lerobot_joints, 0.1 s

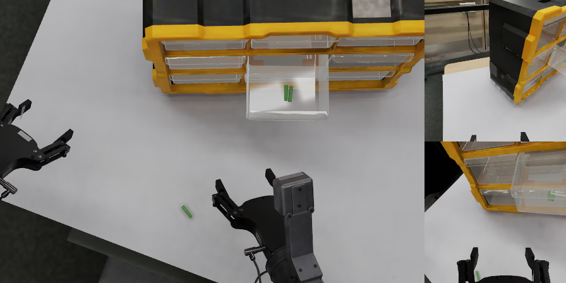R joints -32 16 -26 -116 9 27 5, 277 15 157, 58 57 -58, 53 -81 -25, 70. L joints 79 72 -9 -118 -50 -21 16, 258 317 183, 78 -24 -58, -28 -96 1, 69. Camera 166 27 1127, 16 6 -99, 34 -94 0
{"right_j1.pos": -32.3, "right_j2.pos": 15.8, "right_j3.pos": -26.4, "right_j4.pos": -115.8, "right_j5.pos": 9.2, "right_j6.pos": 26.8, "right_j7.pos": 5.3, "right_grip.pos": 100, "left_j1.pos": 79.5, "left_j2.pos": 72.4, "left_j3.pos": -8.7, "left_j4.pos": -118.1, "left_j5.pos": -49.9, "left_j6.pos": -21.2, "left_j7.pos": 15.6, "left_grip.pos": 98}

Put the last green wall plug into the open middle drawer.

{"right_j1.pos": -18.7, "right_j2.pos": 17.3, "right_j3.pos": -39.3, "right_j4.pos": -110.7, "right_j5.pos": 9.5, "right_j6.pos": 34.0, "right_j7.pos": 7.2, "right_grip.pos": 100, "left_j1.pos": 79.5, "left_j2.pos": 72.4, "left_j3.pos": -8.7, "left_j4.pos": -118.1, "left_j5.pos": -49.9, "left_j6.pos": -21.2, "left_j7.pos": 15.6, "left_grip.pos": 100}
